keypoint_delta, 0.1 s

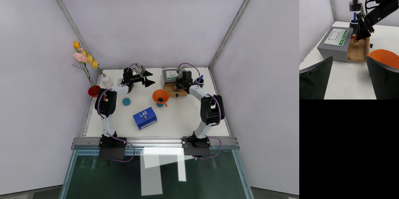R 213 852 629, -21 64 74, -96 -1 -26, 24. L -4 746 621, 97 -1 24, 24 0 -97, 79. Camera 962, -3 87 50, 100 3 0

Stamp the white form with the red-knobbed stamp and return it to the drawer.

R496440497495493503520495511 L499495499502501499498501507
